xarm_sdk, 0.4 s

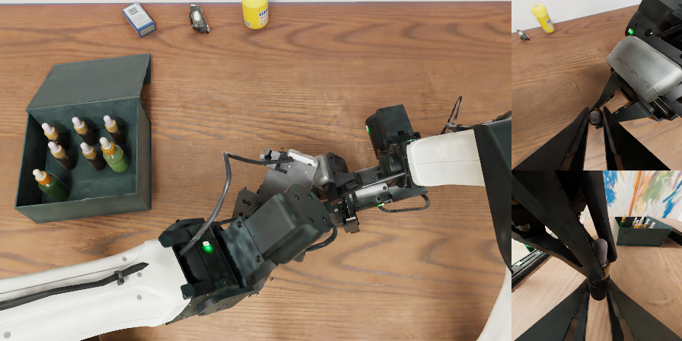R 246 -14 87, -22 94 -25, 97 22 -1, 22. L 245 -11 131, 70 -27 -66, -36 -93 -1, 19. Camera 6 -4 711, 44 7 -90, 5 -100 -5
right.set_servo_cartesian([245.6, -14.1, 86.5, -177.7, -75.6, 100.7])
right.set_gripper_position(204)
left.set_servo_cartesian([244.6, -10.9, 131.3, -179.4, -48.6, -21.8])
left.set_gripper_position(179)

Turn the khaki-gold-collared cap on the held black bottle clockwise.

right.set_servo_cartesian([244.6, -13.5, 87.5, -176.3, -75.9, 99.1])
right.set_gripper_position(93)
left.set_servo_cartesian([241.3, -9.3, 126.4, -179.8, -48.9, -42.7])
left.set_gripper_position(50)
